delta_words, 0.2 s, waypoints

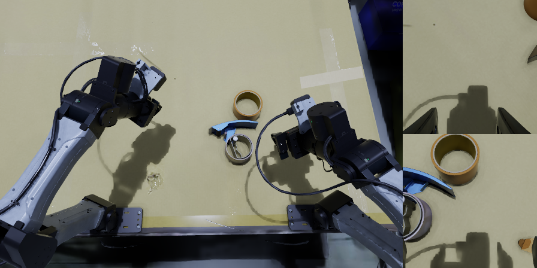R 222 724 262, -26 79 55, 91 1 42, 98. L -141 692 325, 32 84 44, 80 0 -60, 45. Camera 892, -1 94 33, 100 2 0

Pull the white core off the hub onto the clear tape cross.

R left 51 down 48 near 22 tipaway 3 ccw 5 tipleft 2 L right 75 down 42 near 6 cw 15 tipright 1 close 1
